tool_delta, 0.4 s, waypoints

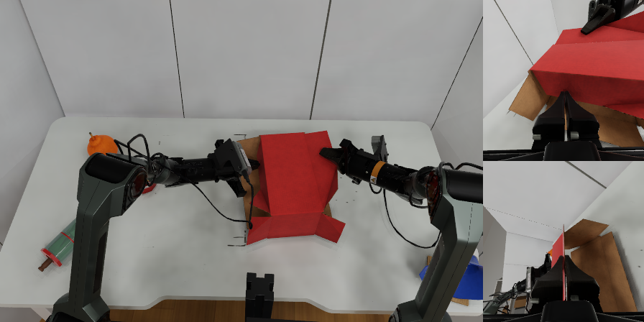R 211 822 667, -72 27 63, 37 93 2, 3. L 32 875 671, 84 38 39, 36 14 -92, 0. Camera 980, 0 79 62, 100 0 0

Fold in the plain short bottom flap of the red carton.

R499499501500500500497 L476467467506497488500
